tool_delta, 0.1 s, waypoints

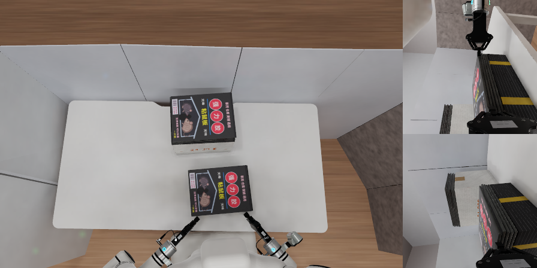R 179 1265 -4, -64 5 77, 0 100 -7, 0. L -19 1267 -21, 70 5 71, 0 100 -7, 0. Camera 1372, 0 97 26, 100 0 0

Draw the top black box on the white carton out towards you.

R497487495499501500500 L503486496501500500500
